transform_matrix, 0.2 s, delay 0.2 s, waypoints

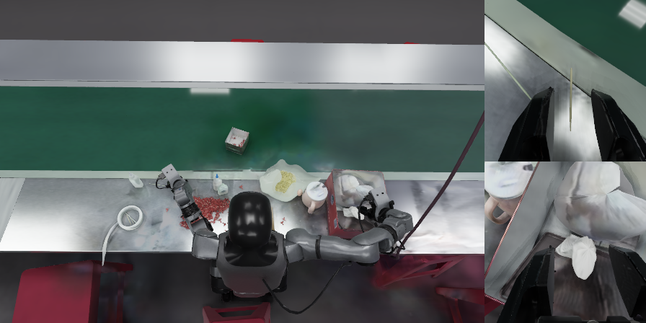R 178 -418 174, 57 22 -79, 35 -93 -1, 44. L 333 335 22, 55 46 -70, 64 -77 0, 29. Camera -183 35 1167, 47 0 -88, 2 -100 1
right matrix: 0.742 0.355 0.569 0.178 0.277 -0.935 0.222 -0.418 0.610 -0.007 -0.792 0.174; gripper: 0.044
left matrix: 0.536 0.636 0.555 0.333 0.443 -0.772 0.457 0.335 0.719 0.001 -0.695 0.022; gripper: 0.029

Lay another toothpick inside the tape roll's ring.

right matrix: 0.742 0.356 0.569 0.178 0.278 -0.935 0.222 -0.418 0.611 -0.006 -0.792 0.173; gripper: 0.045
left matrix: 0.537 0.633 0.557 0.332 0.442 -0.774 0.454 0.336 0.718 0.002 -0.696 0.011; gripper: 0.019
